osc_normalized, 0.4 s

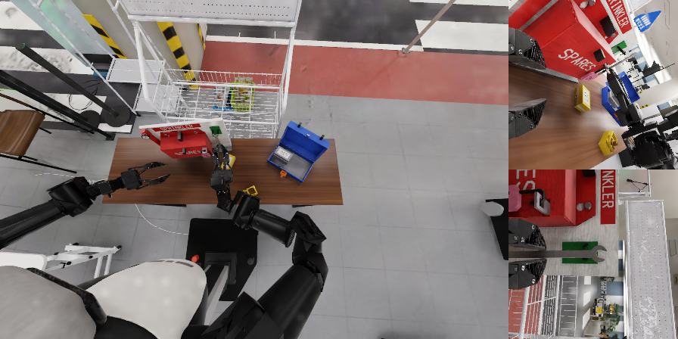R 515 -96 194, 98 17 -4, 17 -98 1, 12. L 416 149 149, 39 -88 -26, -87 -26 -41, 43. Camera 240 -253 854, 26 0 -97, 2 -100 0

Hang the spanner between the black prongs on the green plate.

[0.014, 0.023, -0.005, 0.005, -0.016, -0.012, 1.00, 0.000, 0.000, 0.000, 0.000, 0.000, 0.000, 0.12]
